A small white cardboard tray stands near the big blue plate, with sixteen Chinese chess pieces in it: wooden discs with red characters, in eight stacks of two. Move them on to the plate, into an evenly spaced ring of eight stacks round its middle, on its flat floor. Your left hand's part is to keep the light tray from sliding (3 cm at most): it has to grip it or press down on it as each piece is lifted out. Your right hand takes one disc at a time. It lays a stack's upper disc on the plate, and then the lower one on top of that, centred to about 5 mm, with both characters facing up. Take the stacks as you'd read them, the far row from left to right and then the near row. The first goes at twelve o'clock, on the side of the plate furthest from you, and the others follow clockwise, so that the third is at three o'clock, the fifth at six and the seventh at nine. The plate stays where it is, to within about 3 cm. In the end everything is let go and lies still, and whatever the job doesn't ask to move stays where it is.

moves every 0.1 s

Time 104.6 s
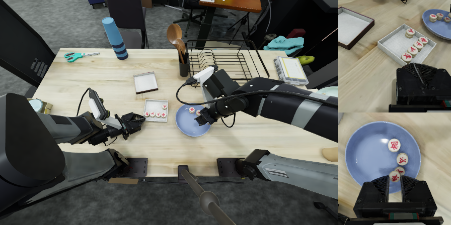C566 R543624294486598515581502559023 L477627295577537551559486421000

R506497505504502500500 L499505498
R506497504504502500500 L499505497
R505498504503502500500 L499505497
R504499502 L499505498
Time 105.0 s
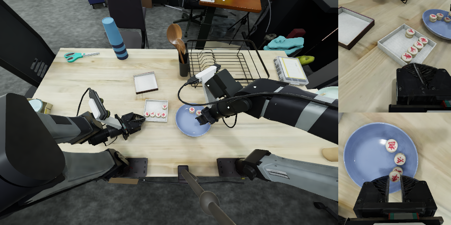C566 R544624295486597519582501558023 L477627295577537551559486421000

R502500501 L499505498
L499505497498500502500
L499505497
L499505497
L499505497
R501501502 L499505497
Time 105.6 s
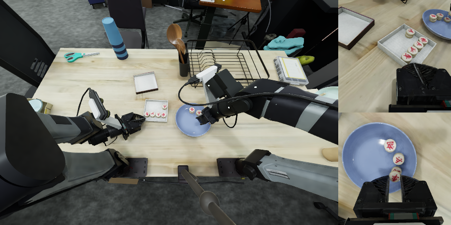C566 R545624295486597519582500557023 L477627295577537551559486421000

R502502503 L499505497
R502505502 L499505498
R501509500 L499505498
R501510499 L499505497
